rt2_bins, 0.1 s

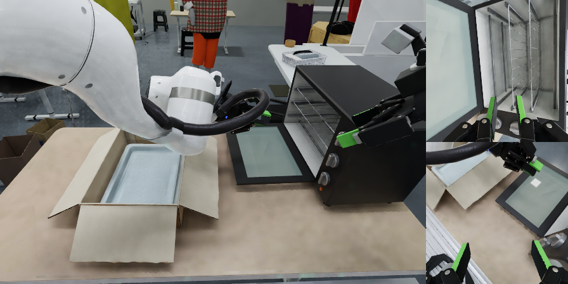R 282 -251 324, 46 48 -74, 72 -69 0, 87. L 524 -161 203, 27 -89 -36, 1 -37 93, 30. Camera -67 24 568, 79 -5 -61, -4 -100 3

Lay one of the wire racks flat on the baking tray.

0 128 128 128 128 128 128 1 132 104 128 114 128 128 167
